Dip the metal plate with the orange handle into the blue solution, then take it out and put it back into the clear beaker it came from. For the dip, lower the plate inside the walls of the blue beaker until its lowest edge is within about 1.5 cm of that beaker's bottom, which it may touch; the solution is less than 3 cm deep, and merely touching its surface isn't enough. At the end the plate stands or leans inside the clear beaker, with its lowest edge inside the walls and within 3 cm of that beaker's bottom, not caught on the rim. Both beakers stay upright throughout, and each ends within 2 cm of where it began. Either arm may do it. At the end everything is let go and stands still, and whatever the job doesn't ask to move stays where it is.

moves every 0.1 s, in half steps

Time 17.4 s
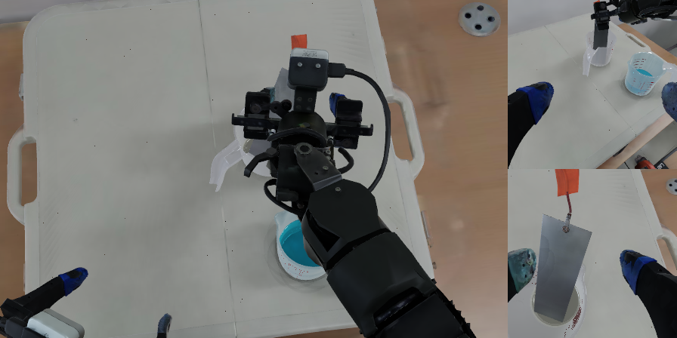C567 R515701359508560579600500490070e535652273 L466671290547525585588494453094e441637195

R490506515
R490504515500500502500
R490504513
R488504515
R488502513
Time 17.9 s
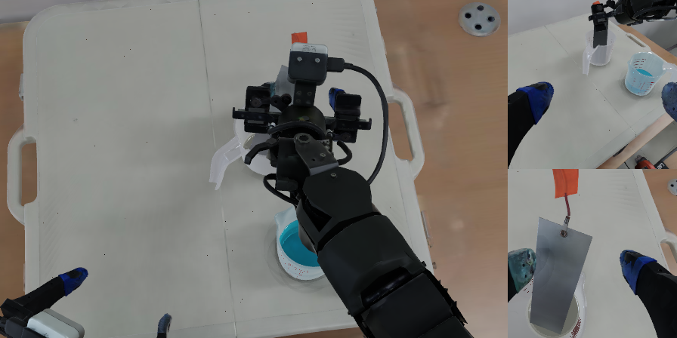C567 R515704362509561579599500490070e532649277 L466671290547525585588494453094e441637195

R489500507
R490496503
R490496501
R490496501
R490496503
R492498501
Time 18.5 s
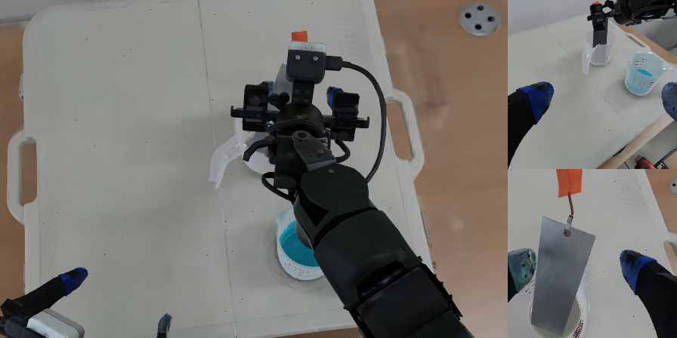C567 R514704363508561579599500490070e531648278 L466671290547525585588494453094e441637195

R494496501
hold
hold
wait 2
R485500504500492500492
R471500509500484500492
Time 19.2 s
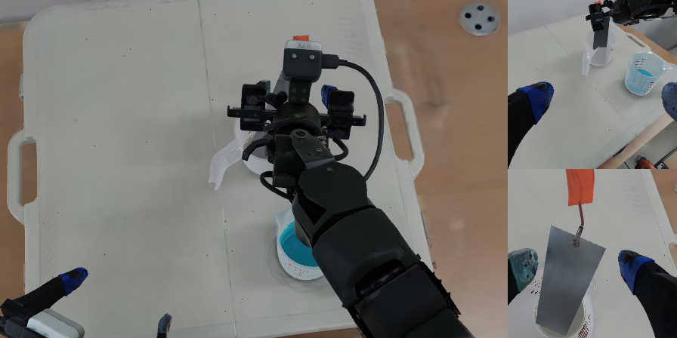C567 R512704363505561579600501493065e530647279 L466671290547525585588494453094e441637195

R463496510500478500495
R463494508500476498500
R467496504500476498500
R470498500500480498500
R476498497500482500500
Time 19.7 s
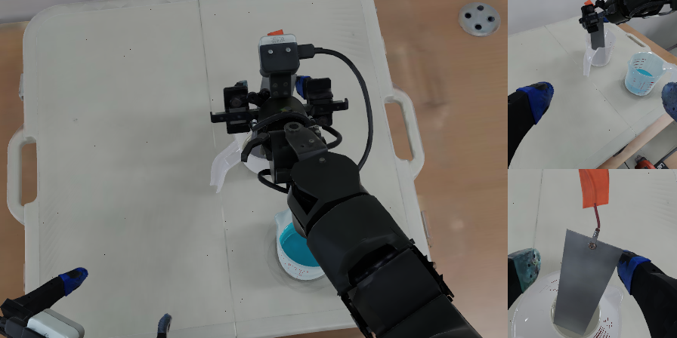C567 R503703364490561578599501512062e529644281 L466671290547525585588494453094e441637195

R484498498500488500500
R490498499502490498500
R490502497500490498500
R488502497500488500500
R488502497500486498500
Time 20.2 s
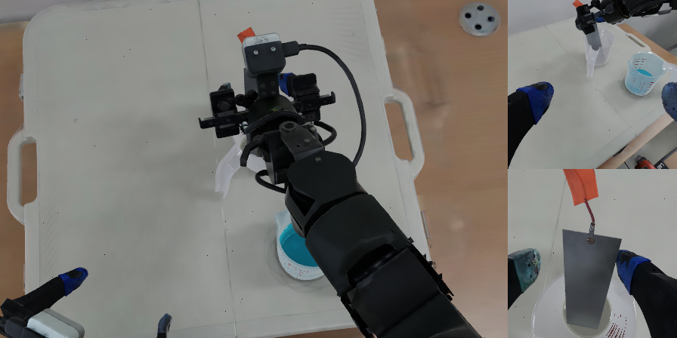C567 R498702364480560577597502523062e529644281 L466671290547525585588494453094e441637195

R490502497500486498500
R498504498498492498500
R506504501
R508502503
R506500501
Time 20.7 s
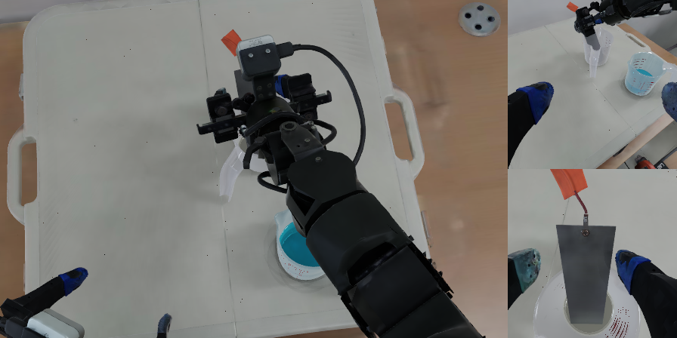C567 R497703363477561576596502527062e529644282 L466671290547525585588494453094e441637195

R504500500
R506500503
R506502501
R504502500
hold
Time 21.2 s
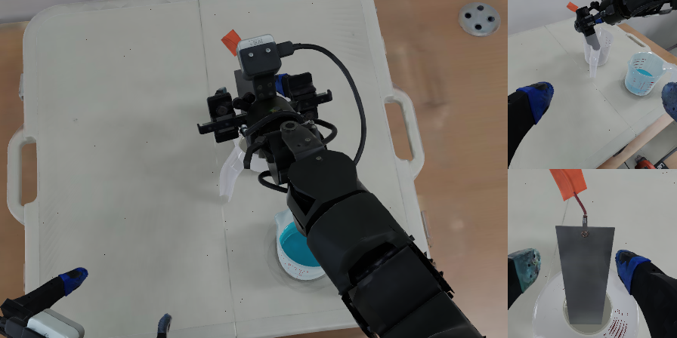C567 R497703363477561576596502528062e530645280 L466671290547525585588494453094e441637195

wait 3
R511478475498502504500
R520458448495502507500
R540462438497502510500
R554472434495502509500
R546486455497502506500
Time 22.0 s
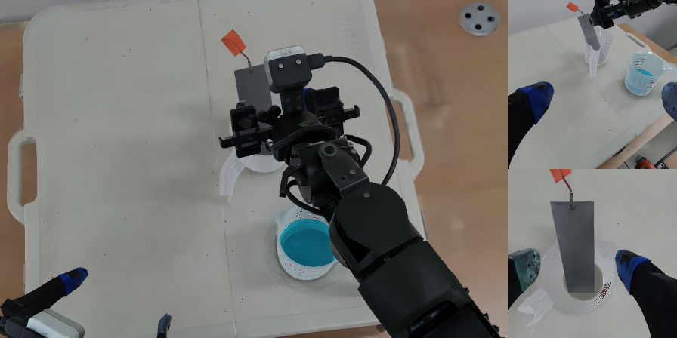C567 R505696354476562574596506526062e544654270 L466671290547525585588494453094e441637195

R540516483497504506500
R535536496495502507500
R536542498493502505500e518498500
R529528497496504502500
R510524501
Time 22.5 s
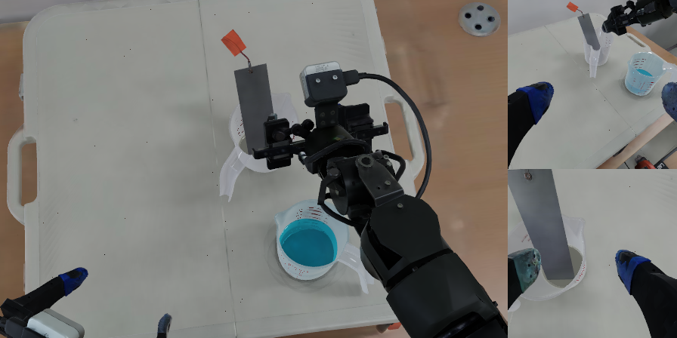C567 R513702352475564573596510524062e549655268 L466671290547525585588494453094e441637195

R497524506
R500530504
R491520505
R489514505
R492512503
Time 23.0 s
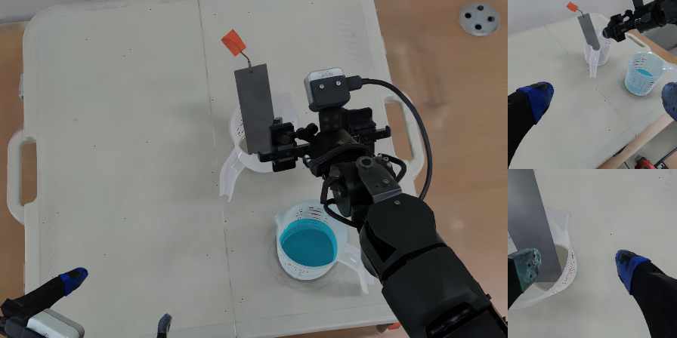C567 R515707354476563573597509524062e547654270 L466671290547525585588494453094e441637195

R492512503
R490512503
R490510503
R490504503
R492500501
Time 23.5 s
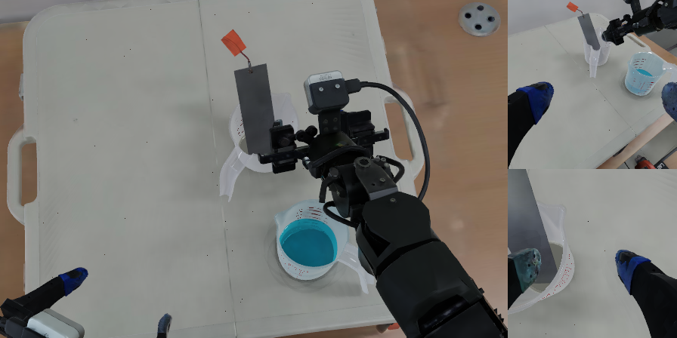C567 R515711354476564573597509524062e545653272 L466671290547525585588494453094e441637195

R490496501
R490498499
R490498499
R490498499
R492498499
R496500500
hold
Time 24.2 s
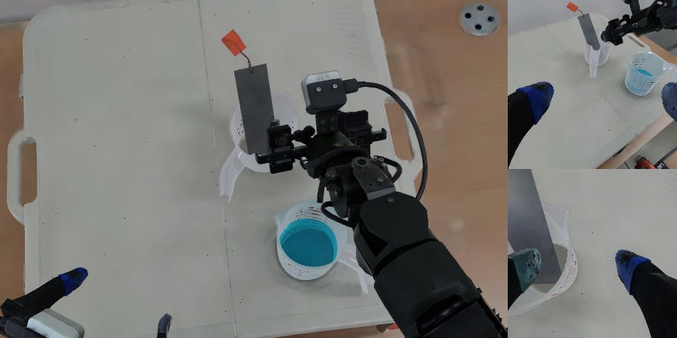C567 R514710354475563573597510524062e545653272 L466671290547525585588494453094e441637195

hold
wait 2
R500498502500500500460
R500498502500500500460
R500500500500500500460
R500500500500500500471
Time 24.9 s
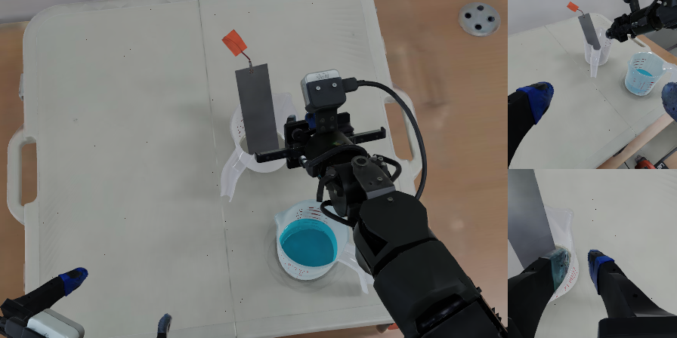C567 R513710355475563573596510524010e544653272 L466671290547525585588494453094e441637195

R500502498498500500485
hold
hold
hold
R501502490500504498497
R502502484500508498497
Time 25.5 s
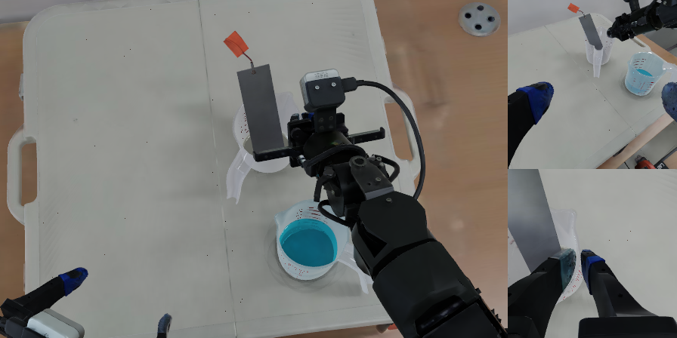C567 R513709354477563574597510522004e544654271 L466671290547525585588494453094e441637195

R500502480500508500497
R500504480498508500497
R500506480498508500497
R500506482500508500497
R498504482
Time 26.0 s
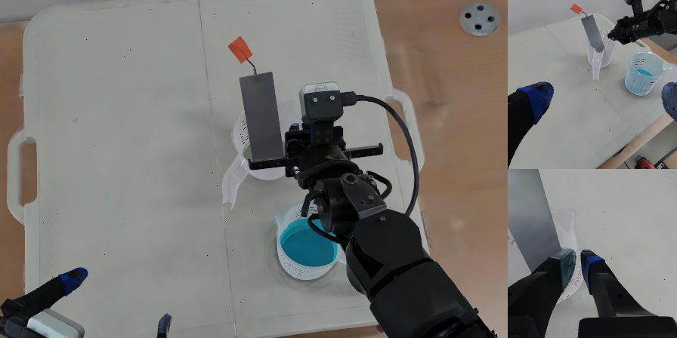C567 R513709351482563576598510515004e545656267 L466671290547525585588494453094e441637195

R497504488
R499506492
R500504498
R500504496
R500504496
R500504498
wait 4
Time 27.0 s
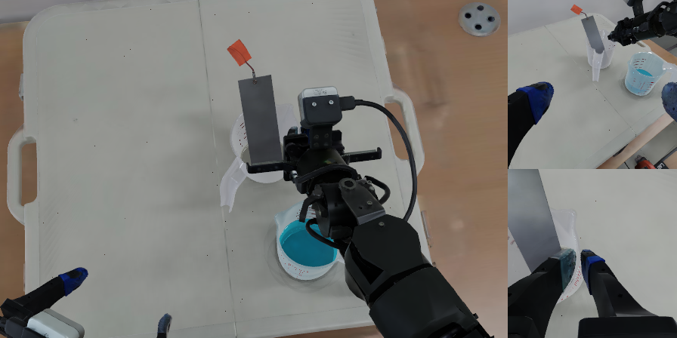C567 R513709350482562576598510515004e545656266 L466671290547525585588494453094e441637195

R500502498498502500540
R500502498498502500540
R498496502502500500540
R498492504502500500537
R500494504502500500523
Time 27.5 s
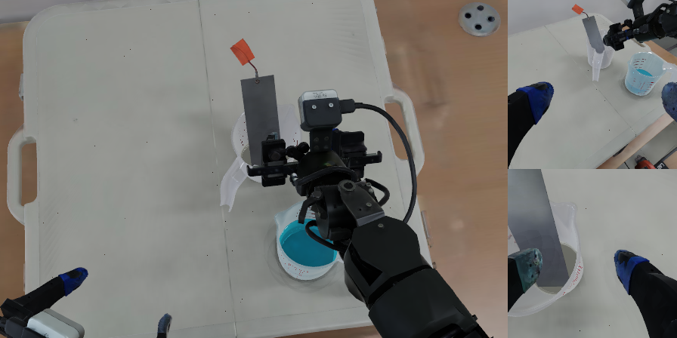C567 R513711349483564575598510514064e545657266 L466671290547525585588494453094e441637195

R500494504502500500510
R500496502
hold
hold
hold
R496474500
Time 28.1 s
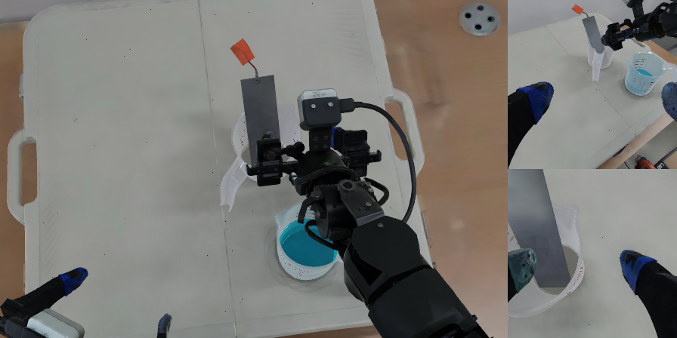C567 R512709349482564575598510514070e545656266 L466671290547525585588494453094e441637195

R492448497502500498500
R475440511505496495500
R469454524505496491500
R459474537505496493500
R457488541505496495500
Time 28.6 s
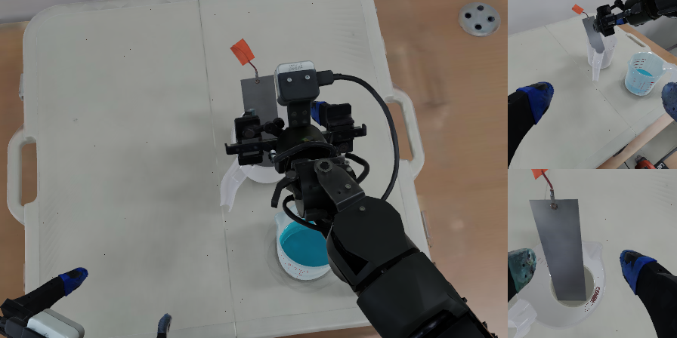C567 R506700354485562577599504516070e542655269 L466671290547525585588494453094e441637195

R468500532
R482498518
R488504517
R490510517502500498500
R490510517e487480527
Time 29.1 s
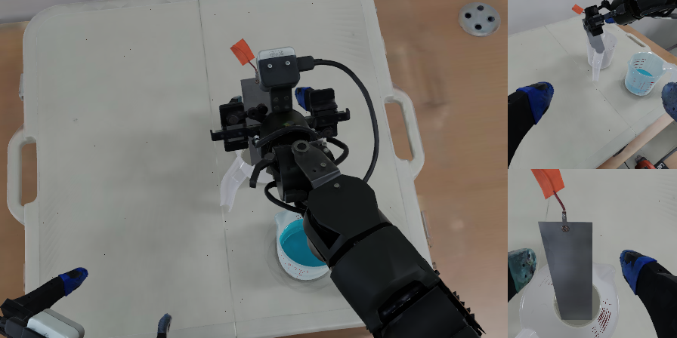C567 R503701359486562577599502517070e536651275 L466671290547525585588494453094e441637195

R488508515e491480525
R496504516
R496506514
R491506511
R491506511
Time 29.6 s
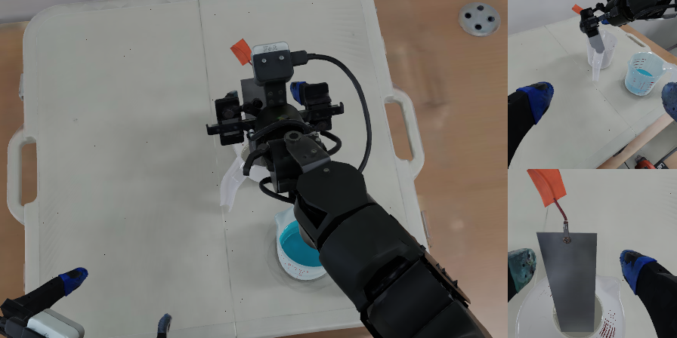C567 R502703361486562578599501517070e533647279 L466671290547525585588494453094e441637195

R493502507
R496498503
hold
hold
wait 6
R496500500500500502460
